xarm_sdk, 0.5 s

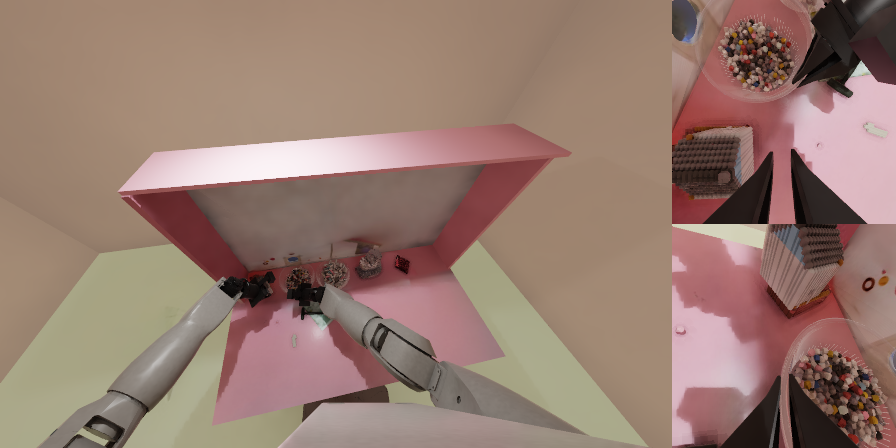R 513 273 64, 22 79 -57, 94 -2 33, 7. L 479 368 158, 25 -34 -91, -82 -57 -1, 16. Base. Camera 159 59 1003, 66 0 -75, 0 -100 0
right.set_servo_cartesian([512.6, 273.1, 64.4, 149.8, -48.8, 112.2])
right.set_gripper_position(69)
left.set_servo_cartesian([479.4, 368.2, 158.4, -179.7, -24.9, -55.1])
left.set_gripper_position(152)
base.move(0.0, 0.0, 0.0)

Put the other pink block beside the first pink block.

right.set_servo_cartesian([512.6, 271.3, 62.7, 150.6, -48.1, 111.6])
right.set_gripper_position(18)
left.set_servo_cartesian([534.6, 327.4, 132.8, -180.3, -17.6, -53.2])
left.set_gripper_position(150)
